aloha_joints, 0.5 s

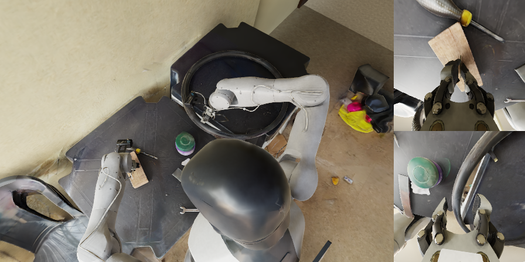R joints -125 36 118 -103 24 8 47, 458 -313 162, 29 13 -95, 39 -92 -1, 62. L joints 6 -68 1 -65 8 3 -62, 542 93 56, 20 -17 -97, -64 -77 0, 1. Camera 59 127 1198, 32 -31 -90, -69 -72 0
[0.102, -1.191, 0.013, -1.139, 0.142, 0.057, -1.081, 0.01, -2.189, 0.620, 2.054, -1.799, 0.412, 0.136, 0.813, 0.51]

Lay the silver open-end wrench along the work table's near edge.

[0.105, -1.194, 0.013, -1.134, 0.143, 0.057, -1.079, 0.15, -2.189, 0.620, 2.054, -1.799, 0.412, 0.136, 0.813, 0.53]
